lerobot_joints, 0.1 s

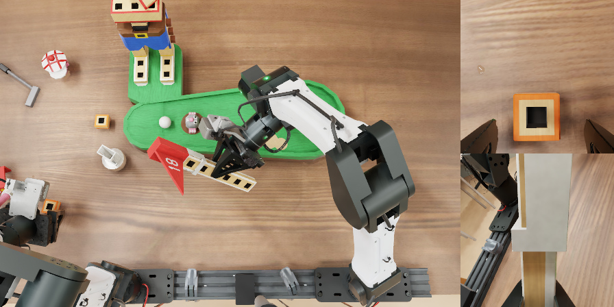R joints 30 121 87 -72 -63 -74, 227 57 129, -55 71 -43, 81 33 -49, 16. L joints 68 85 38 -37 28 79, 159 436 33, 47 -10 -88, -19 -98 1, 62. Camera 32 22 907, 28 1 -96, -1 -100 -1
{"right_j1.pos": 30.4, "right_j2.pos": 120.7, "right_j3.pos": 86.9, "right_j4.pos": -71.9, "right_j5.pos": -62.8, "right_j6.pos": -74.3, "right_grip.pos": 16, "left_j1.pos": 68.3, "left_j2.pos": 85.2, "left_j3.pos": 37.9, "left_j4.pos": -37.2, "left_j5.pos": 28.1, "left_j6.pos": 78.5, "left_grip.pos": 63}

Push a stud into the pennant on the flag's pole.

{"right_j1.pos": 30.4, "right_j2.pos": 120.7, "right_j3.pos": 86.9, "right_j4.pos": -71.9, "right_j5.pos": -62.8, "right_j6.pos": -74.3, "right_grip.pos": 0, "left_j1.pos": 67.1, "left_j2.pos": 87.6, "left_j3.pos": 36.9, "left_j4.pos": -34.2, "left_j5.pos": 29.1, "left_j6.pos": 75.7, "left_grip.pos": 62}
